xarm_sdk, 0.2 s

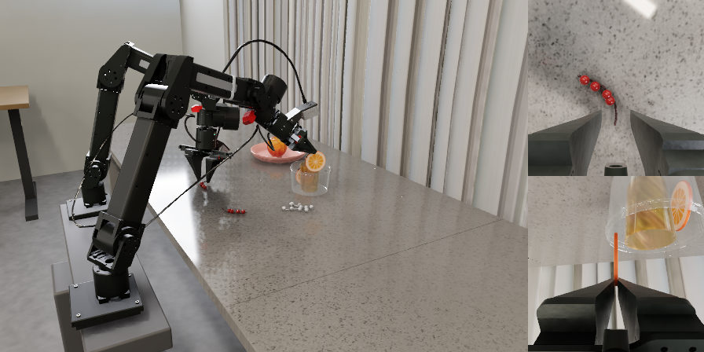R 525 -56 127, 77 -13 -62, 16 99 0, 3. L 294 152 16, -14 -10 -99, -60 80 0, 31. Camera -31 -1004 457, 38 86 -34, 91 -41 0
right.set_servo_cartesian([525.0, -56.3, 126.5, -179.9, 51.6, 170.6])
right.set_gripper_position(33)
left.set_servo_cartesian([294.1, 152.3, 16.3, 179.9, -9.9, -143.0])
left.set_gripper_position(312)

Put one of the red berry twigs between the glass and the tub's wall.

right.set_servo_cartesian([525.1, -56.1, 112.8, -180.5, 51.9, 170.3])
right.set_gripper_position(0)
left.set_servo_cartesian([296.2, 151.6, 11.1, 180.1, -9.8, -143.1])
left.set_gripper_position(309)
